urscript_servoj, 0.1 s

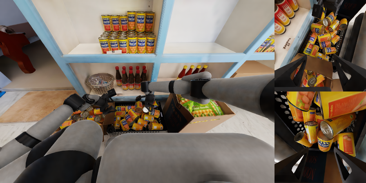R joints -53 5 -79 -64 -6 65 -71, 457 -60 -354, -28 -19 -94, 94 -23 -23, 74. L joints 33 72 30 -143 25 36 -55, 408 213 -262, 25 -56 -79, -91 -40 0, 79. Torso joints 21. Base. Camera 63 61 234, 70 -1 -72, -1 -100 1
servoj([-0.9257, 0.0808, -1.3848, -1.1096, -0.1003, 1.1390, -1.2427]) # right
rq_move(47) # right
servoj([0.5685, 1.2555, 0.5263, -2.4967, 0.4437, 0.6221, -0.9558]) # left
rq_move(31) # left
set_torso([0.021])
set_base([0.000, 0.000, 0.0000])

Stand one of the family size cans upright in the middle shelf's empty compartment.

servoj([-0.9208, 0.0648, -1.3808, -1.0721, -0.1149, 1.1130, -1.2534]) # right
rq_move(46) # right
rq_move(32) # left
set_base([0.000, 0.000, 0.0002])
